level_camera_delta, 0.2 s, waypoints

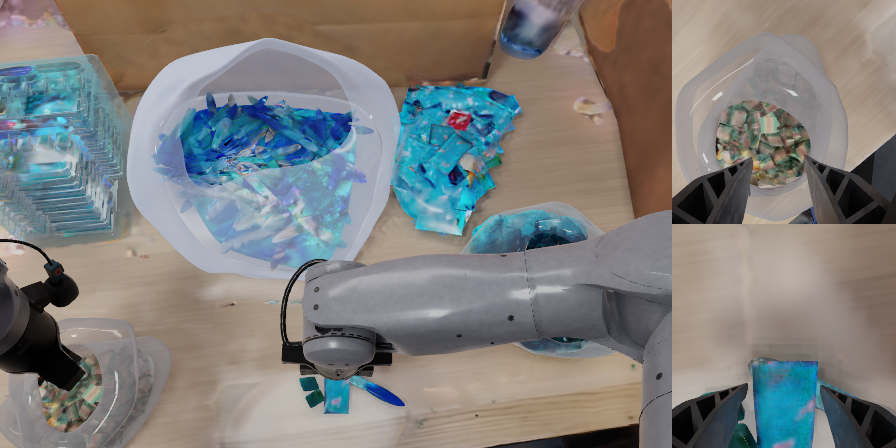R 1 823 197, 0 100 0, 100 0 -2, 42. L -321 669 165, 0 100 0, 82 0 -57, 30. Camera 843, 0 88 47, 100 0 0

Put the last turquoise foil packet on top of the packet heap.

R500500500500500500486 L500500500500500500499
